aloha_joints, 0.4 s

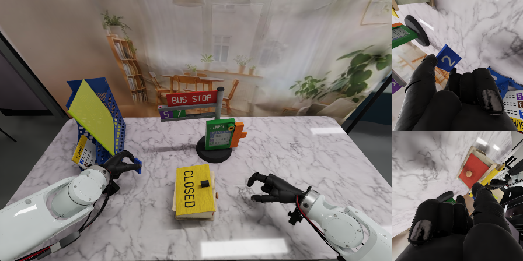R joints -118 -37 85 -103 -12 -25 5, 339 -207 125, -3 97 -24, -98 2 17, 38, tips 12 -113 201, 16 -163 199, -3 -121 122, 12 -123 89, 27 -118 103. L joints 83 -26 -49 -111 -21 30 18, 451 230 119, 42 -76 -49, 65 63 -42, 47, tips -23 105 221, -25 162 203, -22 118 121, -8 119 114, 8 117 107. Camera 90 -12 704, 68 0 -73, 0 -100 0
[1.457, -0.456, -0.859, -1.940, -0.358, 0.526, 0.315, 0.49, -0.023, 0.105, 0.221, -0.025, 0.162, 0.203, -0.022, 0.118, 0.121, -0.008, 0.119, 0.114, 0.008, 0.117, 0.107, -2.055, -0.651, 1.483, -1.802, -0.206, -0.435, 0.085, 0.41, 0.012, -0.113, 0.201, 0.016, -0.163, 0.199, -0.003, -0.121, 0.122, 0.012, -0.123, 0.089, 0.027, -0.118, 0.103]

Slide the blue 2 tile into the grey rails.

[1.538, -0.575, -0.994, -1.963, -0.589, 0.564, 0.475, 0.00, -0.024, 0.105, 0.221, -0.026, 0.162, 0.203, -0.022, 0.118, 0.121, -0.008, 0.119, 0.114, 0.008, 0.117, 0.107, -2.055, -0.651, 1.483, -1.802, -0.206, -0.435, 0.085, 0.44, 0.013, -0.113, 0.201, 0.016, -0.163, 0.199, -0.003, -0.121, 0.122, 0.012, -0.123, 0.089, 0.027, -0.118, 0.103]
